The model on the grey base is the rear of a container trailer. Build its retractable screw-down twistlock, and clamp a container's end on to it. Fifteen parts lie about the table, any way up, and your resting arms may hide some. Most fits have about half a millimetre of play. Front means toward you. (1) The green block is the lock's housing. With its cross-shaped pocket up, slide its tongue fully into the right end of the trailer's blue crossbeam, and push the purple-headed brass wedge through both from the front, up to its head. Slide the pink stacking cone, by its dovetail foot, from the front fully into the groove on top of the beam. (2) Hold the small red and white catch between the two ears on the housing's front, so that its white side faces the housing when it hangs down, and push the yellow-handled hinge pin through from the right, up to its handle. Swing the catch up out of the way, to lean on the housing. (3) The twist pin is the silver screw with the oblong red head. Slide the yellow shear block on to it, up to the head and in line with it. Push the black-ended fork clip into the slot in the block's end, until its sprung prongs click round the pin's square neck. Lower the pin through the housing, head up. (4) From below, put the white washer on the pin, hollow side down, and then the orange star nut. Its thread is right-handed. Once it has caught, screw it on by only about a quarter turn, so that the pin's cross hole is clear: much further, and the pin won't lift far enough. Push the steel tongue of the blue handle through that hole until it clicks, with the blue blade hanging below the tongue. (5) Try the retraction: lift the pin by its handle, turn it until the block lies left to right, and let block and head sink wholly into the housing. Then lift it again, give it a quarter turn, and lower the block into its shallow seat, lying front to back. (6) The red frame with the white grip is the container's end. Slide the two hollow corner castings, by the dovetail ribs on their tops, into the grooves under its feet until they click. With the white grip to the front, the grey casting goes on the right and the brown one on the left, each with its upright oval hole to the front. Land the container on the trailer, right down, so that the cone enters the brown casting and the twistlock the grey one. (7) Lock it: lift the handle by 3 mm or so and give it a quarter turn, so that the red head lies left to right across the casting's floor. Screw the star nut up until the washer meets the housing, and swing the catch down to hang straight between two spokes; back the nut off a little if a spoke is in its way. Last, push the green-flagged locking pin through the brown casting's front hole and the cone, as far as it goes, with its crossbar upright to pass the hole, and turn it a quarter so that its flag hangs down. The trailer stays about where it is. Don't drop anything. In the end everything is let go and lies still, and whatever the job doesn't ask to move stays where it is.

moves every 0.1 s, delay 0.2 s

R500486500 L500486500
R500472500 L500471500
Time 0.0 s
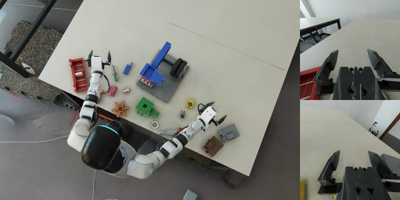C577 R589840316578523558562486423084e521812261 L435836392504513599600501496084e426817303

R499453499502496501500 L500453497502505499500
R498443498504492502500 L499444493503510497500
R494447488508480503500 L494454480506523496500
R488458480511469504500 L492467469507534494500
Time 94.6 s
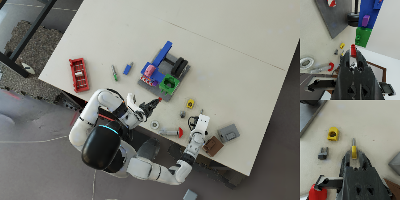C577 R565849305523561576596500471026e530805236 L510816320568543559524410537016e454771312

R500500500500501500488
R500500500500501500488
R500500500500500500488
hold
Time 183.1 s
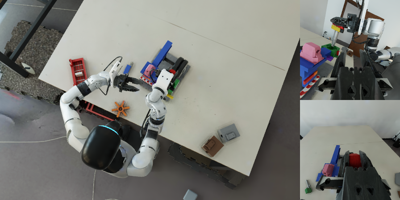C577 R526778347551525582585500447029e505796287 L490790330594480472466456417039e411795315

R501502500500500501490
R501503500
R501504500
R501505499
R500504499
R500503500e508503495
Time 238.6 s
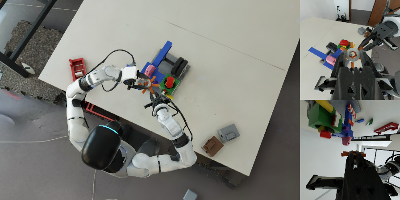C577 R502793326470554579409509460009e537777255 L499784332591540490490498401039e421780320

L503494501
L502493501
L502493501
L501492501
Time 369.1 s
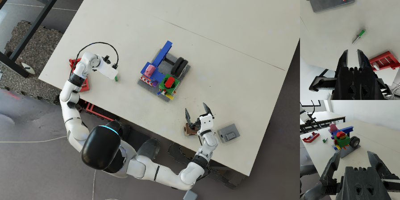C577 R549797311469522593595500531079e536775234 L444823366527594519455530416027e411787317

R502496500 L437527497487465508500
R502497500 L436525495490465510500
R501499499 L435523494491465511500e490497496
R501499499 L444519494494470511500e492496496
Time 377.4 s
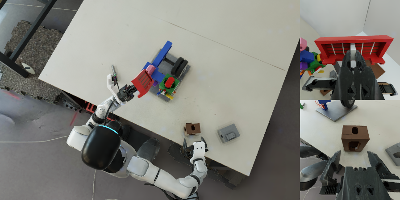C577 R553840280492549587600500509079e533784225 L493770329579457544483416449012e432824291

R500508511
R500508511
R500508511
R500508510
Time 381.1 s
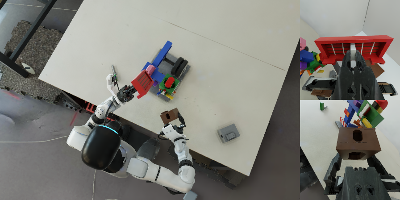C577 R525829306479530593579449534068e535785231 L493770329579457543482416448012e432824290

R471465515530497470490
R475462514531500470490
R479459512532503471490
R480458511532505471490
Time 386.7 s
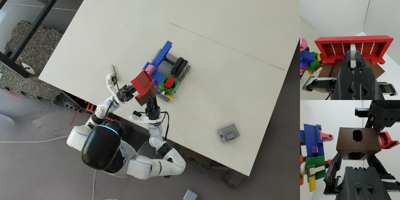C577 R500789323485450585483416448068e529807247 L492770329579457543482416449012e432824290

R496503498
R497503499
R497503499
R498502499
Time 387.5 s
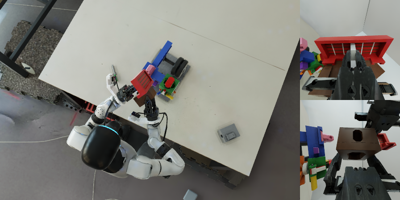C577 R499789323485450585482417448068e528808247 L492770329579457543482416449012e432824290

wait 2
R502499501
R504498501
R505497502
R506497502
R505496502
R506497503
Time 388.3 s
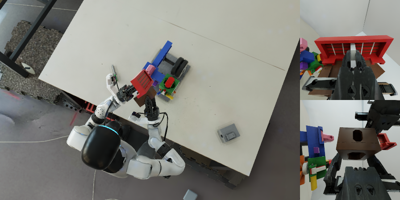C577 R499789323484450585482416448068e529807247 L492770329579457544482416449012e432824290

R506496503501501501490
R506496504
R507495504
R508494504
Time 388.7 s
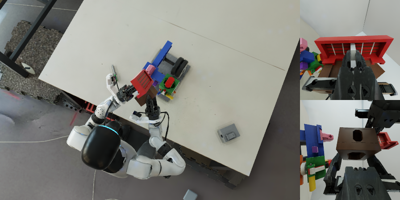C577 R500789324485450585482416448068e529807247 L492770329579457544482416449012e432824290

R509494504501502500490
R510493505
R512493505
R513493505501503501490
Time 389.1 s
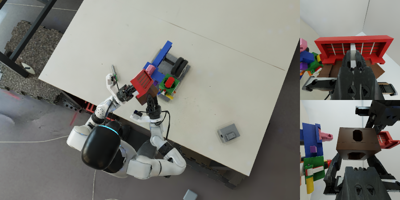C577 R501788325484450585482416448068e530806248 L492770330578456544482416448012e432824290

R500500500500500500490 L500500500
R500500500
hold
hold
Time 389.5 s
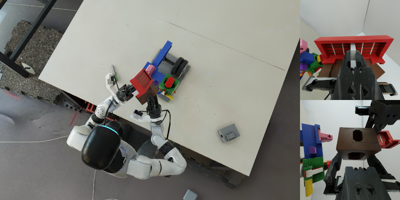C577 R501788325483451585483416448068e530805248 L492770330578456544482416448012e432824291

hold
hold
R503498501 L500500500
R505497502 L500501500
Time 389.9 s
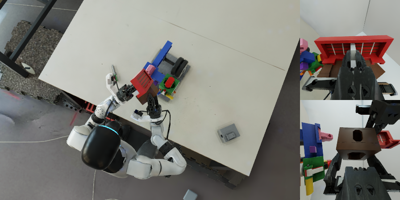C577 R501788325484451585483416448068e530805248 L492770330579457544483416449012e432824291

R508496503501501500490 L500502501500499500490
R508496503 L500502501
R510495503501503501490 L500503501
R512494504501504501490 L500504501
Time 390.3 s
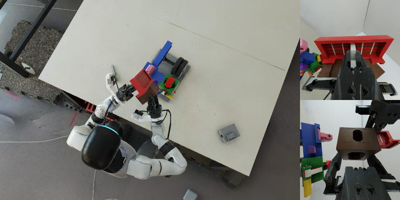C577 R501787325482451585483417448068e530805248 L492770330578456544482416448012e432824291

R514493504502504501490 L501505501
R516492505502505500490 L501505501498500501490
R500500500500500500490 L500500500500500500490
R500500500
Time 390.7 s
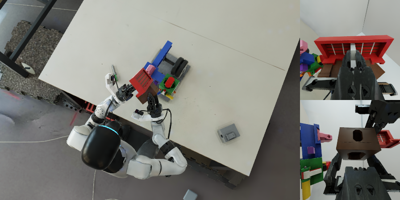C577 R501787326480451585484416448068e531804248 L491769330578455544482417448012e432824291

hold
hold
hold
hold
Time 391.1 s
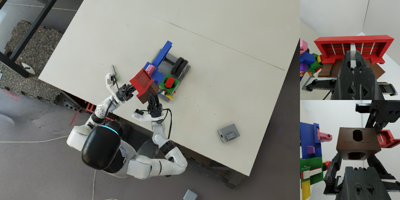C577 R502787326481451585483416448068e531804248 L492770330578456544482417448012e432824291

R503498501
R505497502500501499490
R507495503
R508496503
R510495504
R512494505
R513494505502503500490 L501502500
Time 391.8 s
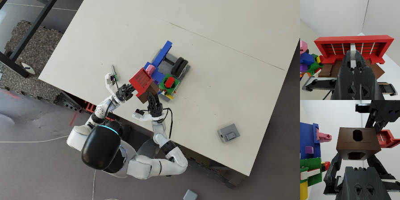C577 R501786326478451585483416448068e531803248 L491769330577455545481417448012e432824291

R500500500500500500490 L500500500
R500500500
hold
hold
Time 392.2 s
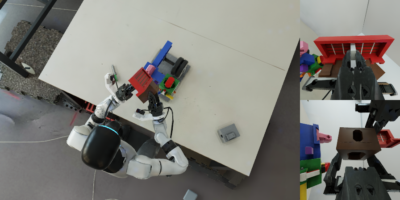C577 R502786327478452585483416448068e532803248 L491769331577455545482417448012e432824291

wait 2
R503498501 L500500500
R506496502
R508495503501501500490 L500501500
R508496503 L501502501499500501490
R511495504502503500490 L501503501
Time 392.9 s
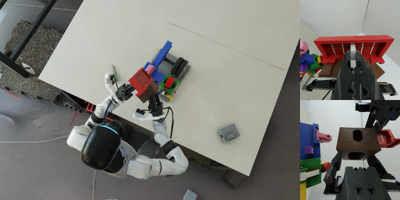C577 R502786327476452585483416448068e532802249 L491769331577455545481417448012e431824291

R513493504502504500490 L501504501
R515492505502505500490 L501504501
R517491505502505501490 L501505500
R500500500500500500490 L500500500500500500490
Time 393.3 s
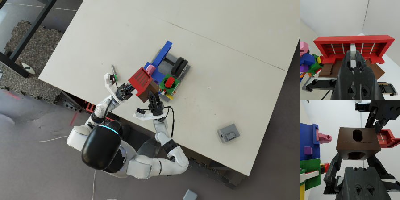C577 R502786328475452584484416448068e532802249 L491769331577455545481417448012e431824291

R500500500
hold
hold
hold
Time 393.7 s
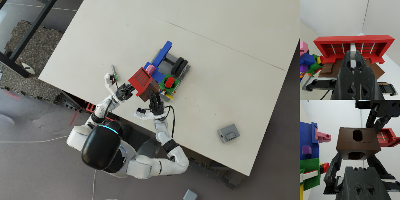C577 R502785328476452584484416448068e532802249 L491769331577455545481417448012e431824291

hold
R499500499500500498490
R498500498501501497490
R498500498
R498501499
R498501499
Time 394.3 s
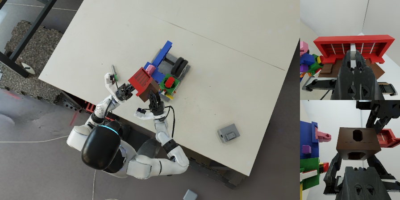C577 R502785328476452584482417448068e532801249 L491769331577455544481417448012e431824291

hold
hold
hold
hold
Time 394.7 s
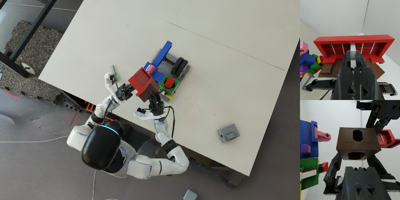C577 R502785328476452584481417447068e532801249 L491769331577455545481417448012e431824291

R501499501
R504497502
R506495504
R508494504
R510493505
R512492506
R500500500500500500490 L500500500
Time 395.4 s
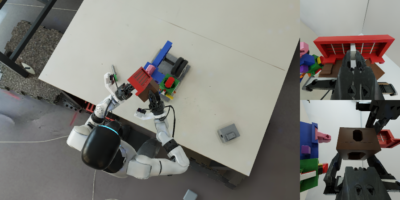C577 R502785328473453584481417448068e533801249 L490769331577454545481417448012e431824291

R500500500500500500490 L500500500500500500490
hold
hold
hold
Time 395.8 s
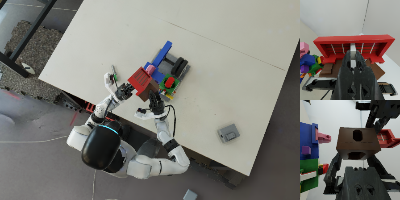C577 R502785328472453584483416448068e533800249 L490769331577455545482417448012e431824291

R503498500501502499490
R504498499502503499490
R506497500502504499490 L500501501
R508495501502504499490 L500502501499500501490
R507496502501503500490 L500503501
R507496502 L500502501
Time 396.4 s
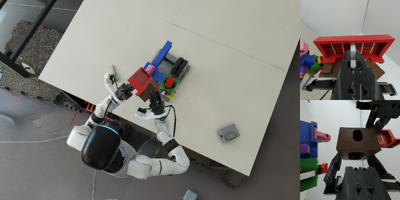C577 R502785328473453584481417447068e533800249 L490769331577454545481417447012e431824291

R508495503 L500502501
R509494503501503500490 L500502501
R509494503502503500490
R510494503502503500490
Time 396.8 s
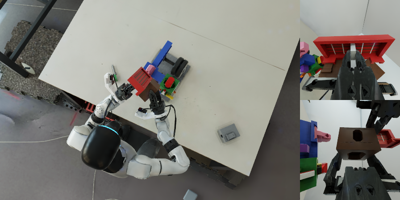C577 R502785329472453584480417447068e533800249 L490769331577455545481417448012e431824291

R511493504502503500490
R510494503502503501490 L500501500
R510494502502504501490
R508495501501503501490 L500499499
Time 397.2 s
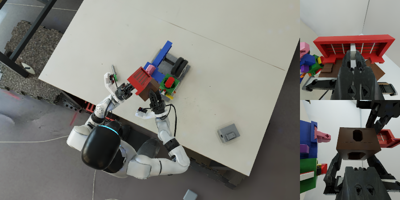C577 R502785329471454584481417447068e533800249 L490769332576455546482416448012e431824291

R506496501 L500498498501500499490
R506496501501503501490 L500498499e504501497
R506496501501503501490 L500498499
R504497501 L500498500
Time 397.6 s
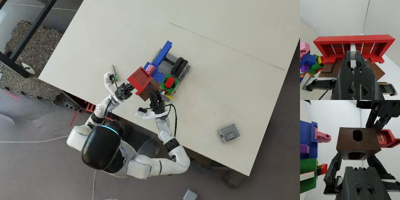C577 R503784329471454584480417447068e533800249 L490769332577455546482416449012e431824291

R503497500
R503497500 L500498500
R503497501
R503498501
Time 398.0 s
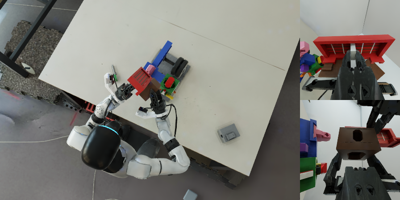C577 R503784329472453584480417447068e533800249 L490769331577455545481416448012e432824290

R503499501
R502499500
hold
hold
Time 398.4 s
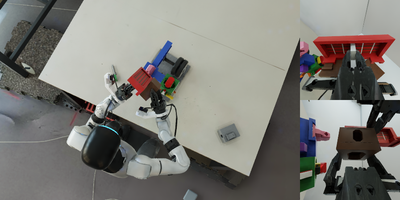C577 R504784329473453584480417447068e533799249 L490769331577455545481417448012e432824290

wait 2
R502499501
R505498501 L500501501
R507497502 L500502501499500500490
R508496502500502500490 L500503501
R507496503 L500504502498499501490
R507496503 L500504502
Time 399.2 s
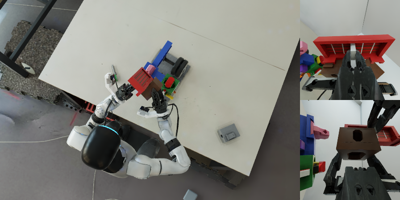C577 R505783330473453584480417447068e534799249 L491769331577454544481417448012e432824290

R507497503 L500504502
R505497502 L499503501
R506496502 L499503501
R507495502 L499503501
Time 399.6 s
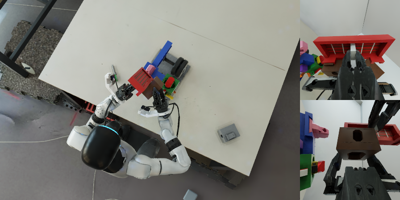C577 R506782330474453584480417448068e534798250 L491769331577455545481417448012e433824290

R508495503502503499490 L500503501
R509494503502503499490 L500502501
R510494503502503499490
R510494502502503500490
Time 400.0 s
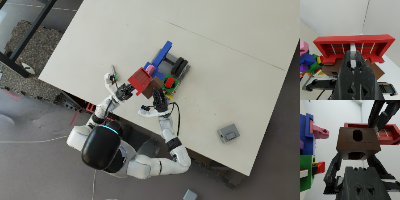C577 R506782331472454584481417448068e534798250 L490769331576455546481416449012e433824290

R509495501502504500490
R506496501502503500490 L500499499501501500490
R504498500501502500490 L500498499
R504498500 L500498499
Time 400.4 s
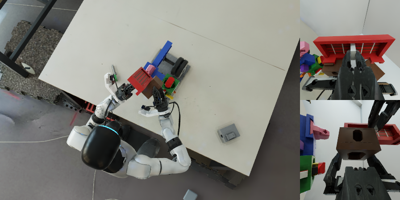C577 R506783331471454584481416448068e534798250 L490769331577455546481416449012e433824290

R504498500
R504498500
R505498500
R505498500
R504498500
R504498501
R504498501
R504499501
R504499501
